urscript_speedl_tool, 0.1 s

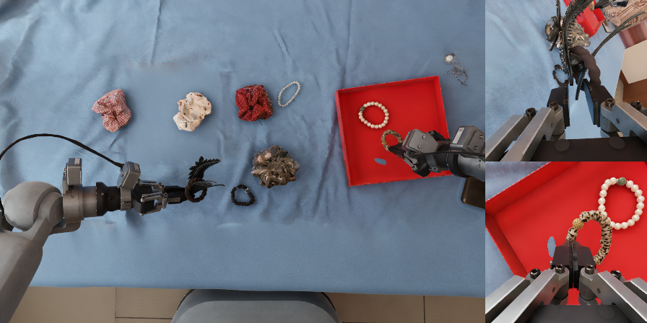R 308 789 70, -34 92 17, 44 -1 90, 4. L -151 752 -31, 90 44 4, 41 -78 -47, 16. Camera 855, -4 100 5, 100 4 0

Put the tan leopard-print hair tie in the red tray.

speedl(in_tool([-0.028, 0.009, 0.054, 0.00, 0.00, 0.00]), a=5) # right
rq_move(255) # right
speedl(in_tool([0.000, 0.000, 0.000, 0.00, 0.00, 0.00]), a=5) # left
rq_move(255) # left
